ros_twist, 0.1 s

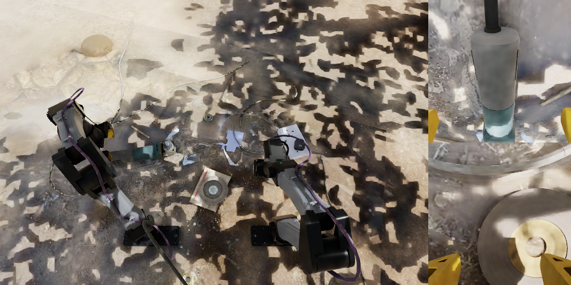R 248 -205 43, 40 -2 -91, -4 -100 0, 57. L 310 405 112, 2 -21 -98, 99 16 -2, 93. Camera -104 -17 926, 47 2 -88, 0 -100 -2

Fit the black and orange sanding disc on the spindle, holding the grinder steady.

right_twist: {linear: {x: 0.009, y: -0.005, z: -0.047}, angular: {x: 0.00, y: -0.02, z: 0.00}}
right_gripper: {position: 0.057}
left_twist: {linear: {x: 0.000, y: 0.000, z: 0.000}, angular: {x: 0.00, y: 0.00, z: 0.00}}
left_gripper: {position: 0.093}
